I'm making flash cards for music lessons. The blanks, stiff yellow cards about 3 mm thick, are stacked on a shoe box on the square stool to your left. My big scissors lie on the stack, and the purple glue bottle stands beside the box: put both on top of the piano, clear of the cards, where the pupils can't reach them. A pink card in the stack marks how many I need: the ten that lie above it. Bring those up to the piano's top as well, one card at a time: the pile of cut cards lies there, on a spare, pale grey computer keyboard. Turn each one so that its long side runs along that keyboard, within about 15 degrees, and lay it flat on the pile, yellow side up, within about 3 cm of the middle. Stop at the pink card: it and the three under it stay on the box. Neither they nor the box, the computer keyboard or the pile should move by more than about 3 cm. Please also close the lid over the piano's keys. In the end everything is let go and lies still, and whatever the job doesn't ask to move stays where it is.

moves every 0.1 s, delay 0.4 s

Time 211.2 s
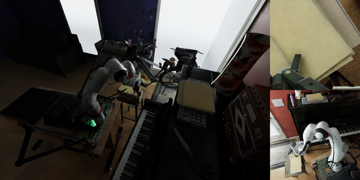C544 R504775506500600500553500415089e463627436

R499500501
hold
hold
hold
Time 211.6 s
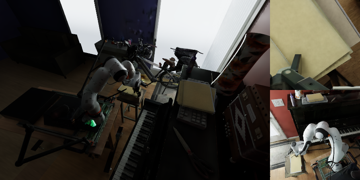C544 R504775505500600500553500415089e463626436

hold
R488485505497508499500
R477471510495515497500
R467470512493521495492
R461474511490524494492
R460481509490526492489
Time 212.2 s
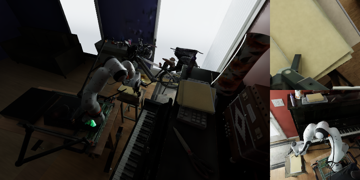C544 R504775506500600501553501415089e462626436

R463488506491527491500
R468491504493528489493
R472493502493527488500
R475494502495526486493
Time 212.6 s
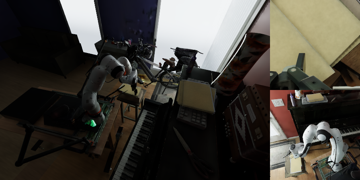C544 R495768511504600497537496407080e456621439

R477494503496526485500
R479494503498525484493
R480494504499525483500
R482495504501525482492
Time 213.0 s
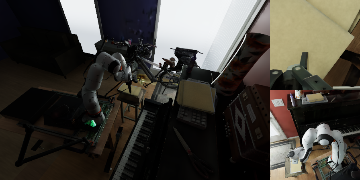C544 R483766514510599490512489401073e447617445

R483496505502524482500
R484495506504523482492
R485494506506523482500
R487493507508523481493
